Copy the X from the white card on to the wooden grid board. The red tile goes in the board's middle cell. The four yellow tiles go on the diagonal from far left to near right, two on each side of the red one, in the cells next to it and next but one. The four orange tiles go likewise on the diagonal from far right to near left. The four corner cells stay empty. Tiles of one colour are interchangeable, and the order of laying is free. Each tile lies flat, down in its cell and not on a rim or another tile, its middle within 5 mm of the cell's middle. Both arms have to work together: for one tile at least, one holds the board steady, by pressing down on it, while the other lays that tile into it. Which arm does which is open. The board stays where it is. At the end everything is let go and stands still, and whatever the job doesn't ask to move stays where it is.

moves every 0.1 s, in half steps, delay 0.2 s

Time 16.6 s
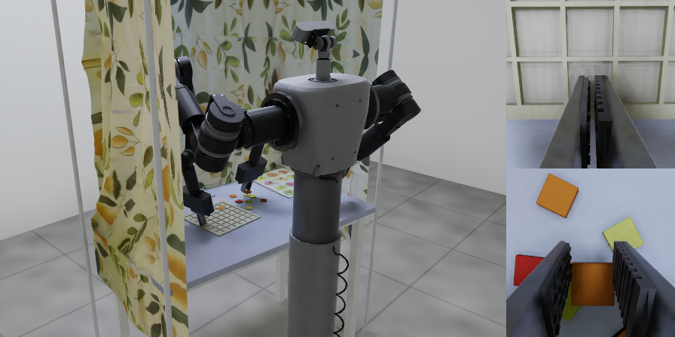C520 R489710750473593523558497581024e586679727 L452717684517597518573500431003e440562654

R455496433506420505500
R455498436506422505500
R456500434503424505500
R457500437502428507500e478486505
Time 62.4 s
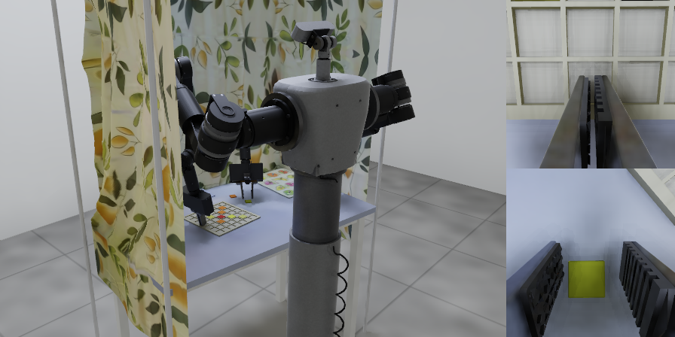C520 R495714739506589455401500488034e573658750 L452717684517597518573500431003e440562654

R506510502
R509522505500498500500
R506520500
R501514496
R500508497500500500495
R500504500500498500495
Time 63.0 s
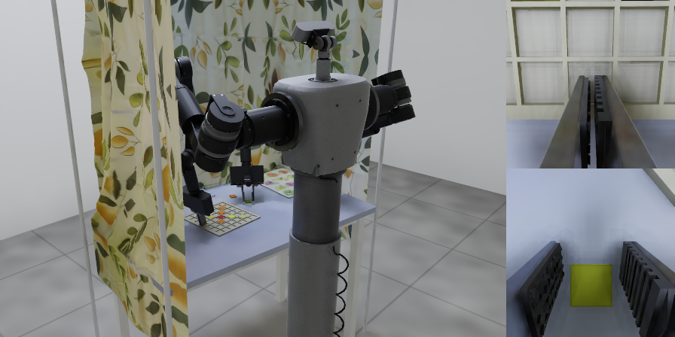C520 R496717739506589454401500487034e573659749 L452717684517597518573500431003e440562654

R500502500500500500490e498506487
R500500500500500500490e498506487
R498500496499500502491
R500500500500500500493
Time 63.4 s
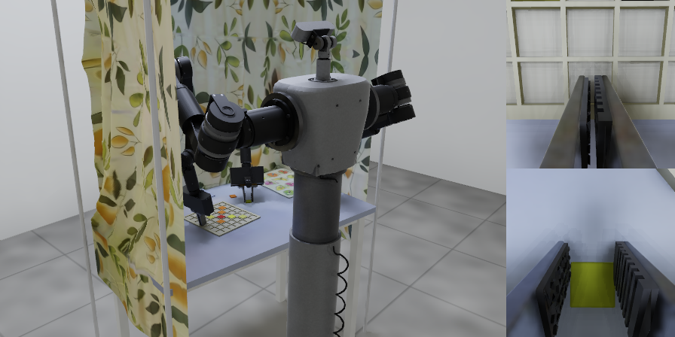C520 R496718739506589455401500486024e573659748 L452717684517597518573500431003e440562654

R500500500500500500495
R500502500500500500495
R500486503500500500505
R499470504
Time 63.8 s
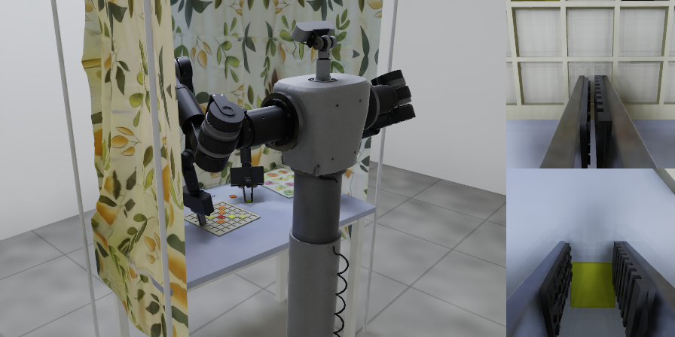C520 R496718739506589454401500486024e573659748 L452717684517597518573500431003e440562654

R493474499499506502500
R485482493499510502500
R468484476496518502500
R450484463495526503500
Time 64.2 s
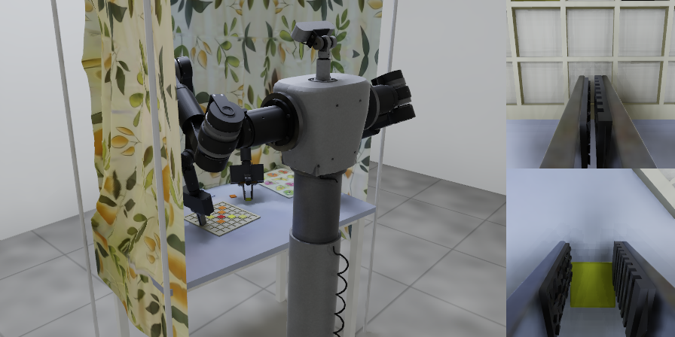C520 R495714738505589454401500490024e573659747 L452717684517597518573500431003e440562654

R435484450493532505500e479514451
R424486441490538505500e478518439
R413486426488542508500
R412490425489542509500
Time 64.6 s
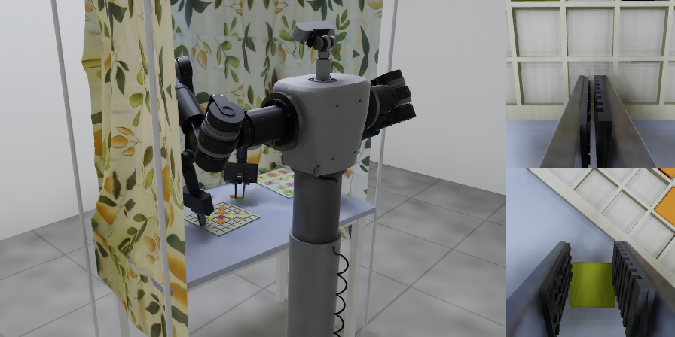C520 R484711731493587451401498511024e570660742 L452717684517597518573500431003e440562654

R409494425492544509500
R410494424492544509500
R414496422492538509500
R417500424494534508500
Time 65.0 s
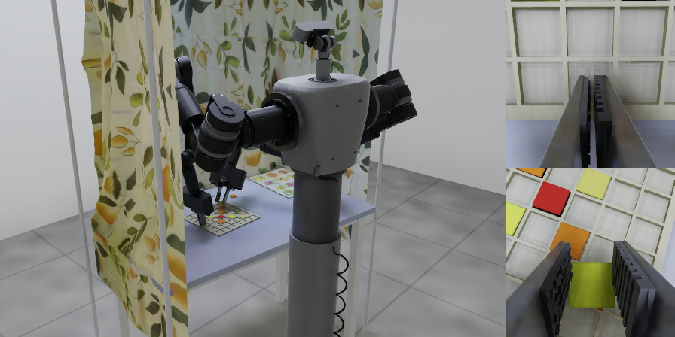C520 R462709715467582453413493549024e566664728 L452717684517597518573500431003e440562654

R429502435495528506500
R439504443498522506500
R457508461499510504500
R472510471499502502500
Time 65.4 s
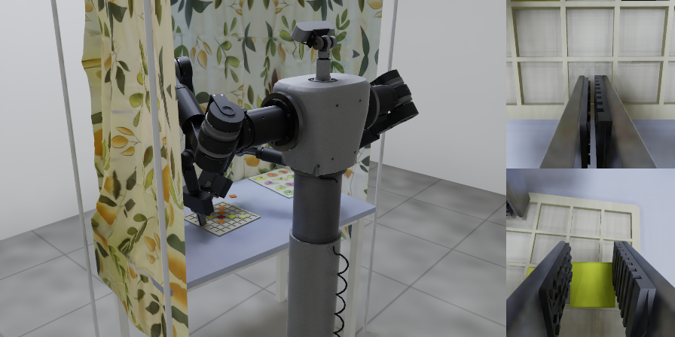C520 R445709702453578460427490568024e563665717 L452717684517597518573500431003e440562654

R492512488
R508514499e511508518
R512514502e515510523
R511514509
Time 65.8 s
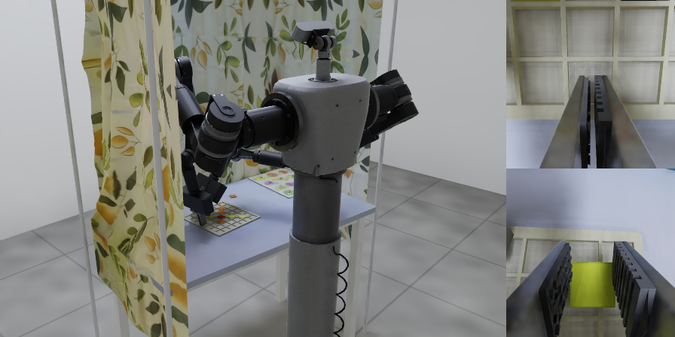C520 R442711698452578459428491569024e562665714 L452717684517597518573500431003e440562654

R505506507
hold
hold
hold
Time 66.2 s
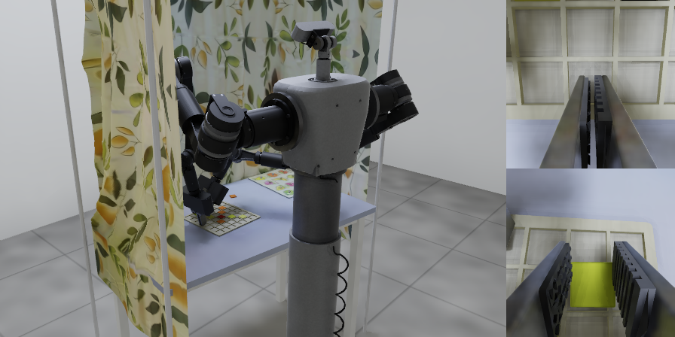C520 R444713699452578460428491569024e564666716 L452717684517597518573500431003e440562654

R503506500
R505514497503500500500
R507514498
R507510501
R507506501e511506518
R508504499e512506520
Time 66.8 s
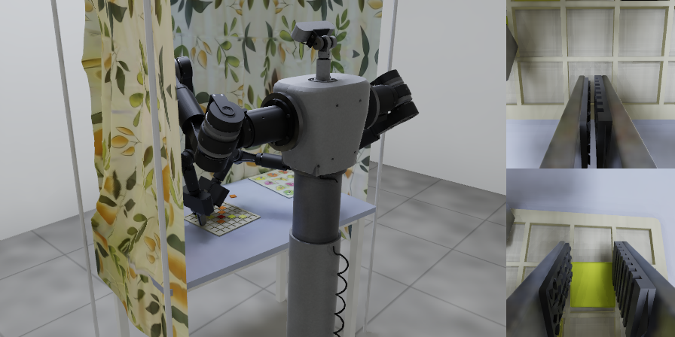C520 R445715698452578461428490569024e565667716 L452717684517597518573500431003e440562654

R508506506
R503502503
hold
hold
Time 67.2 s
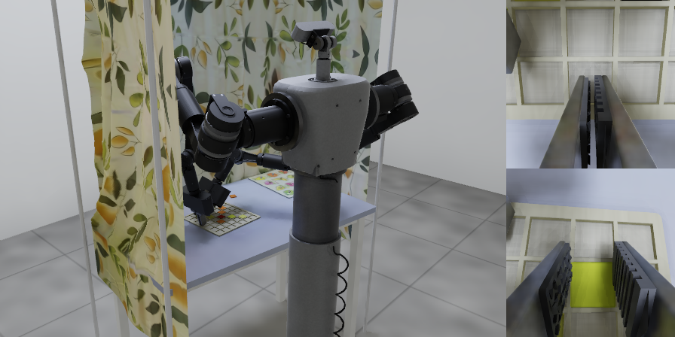C520 R445715699451578461428489569024e566668718 L452717684517597518573500431003e440562654

R500500500500500500514
R500502500500500500510
hold
hold
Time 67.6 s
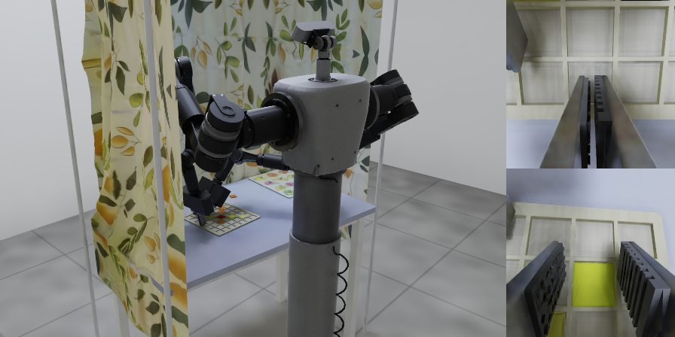C520 R446715699451578461428489569035e566668718 L452717684517597518573500431003e440562654

hold
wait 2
R499484502
R499472504
R504472517501504498500
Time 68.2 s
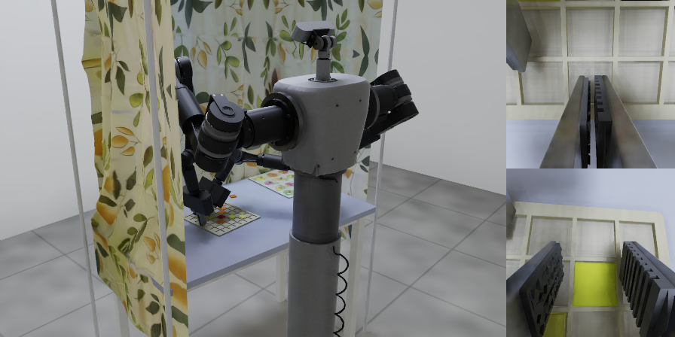C520 R446715698452578461428490569034e566668718 L452717684517597518573500431003e440562654

R511476528501508496500
R524480555502516494500
R536482581505522491500e529508549
R548488604505524488500e535506558
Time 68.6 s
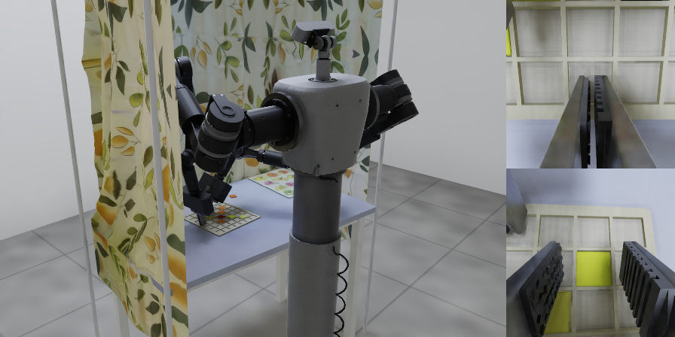C520 R449710704452580465432492573034e568668722 L452717684517597518573500431003e440562654

R555494615504526485500
R555496618503526487500
R555500618502526488500
R551506609502524488500
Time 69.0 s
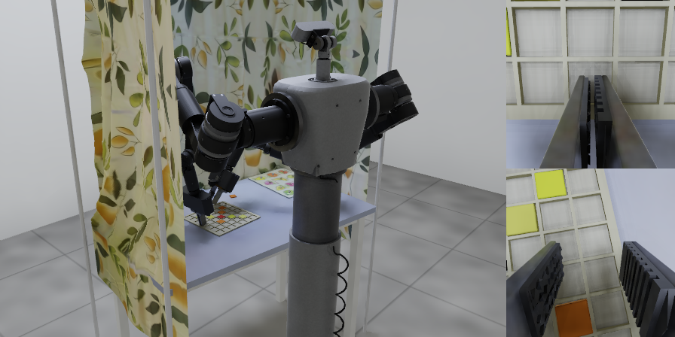C520 R459709723455585474445496583034e573669731 L452717684517597518573500431003e440562654

R549508600502520488500
R542512583501516493500
R534514571501514496500e518504513
R527518549500510494500e512506502
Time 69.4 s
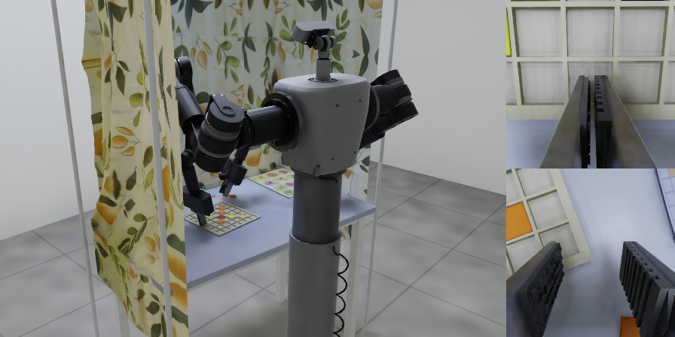C520 R470710746459589482460499592034e580669739 L452717684517597518573500431003e440562654

R519520530
R511516518
R506510508
hold
